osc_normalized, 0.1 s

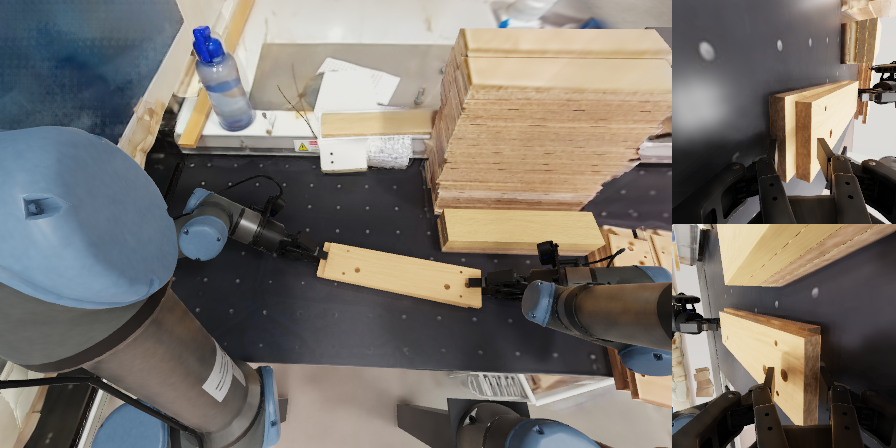R 314 -306 35, 14 84 -53, -8 -53 -85, 42. L 375 70 33, -14 -84 -52, -9 -52 85, 40. Camera 78 4 742, 48 4 -87, 5 -100 -1

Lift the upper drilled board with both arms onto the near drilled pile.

[-0.001, 0.005, 0.024, 0.000, 0.000, 0.000, 0.21, -0.002, -0.001, -0.001, 0.000, 0.000, 0.000, 0.09]
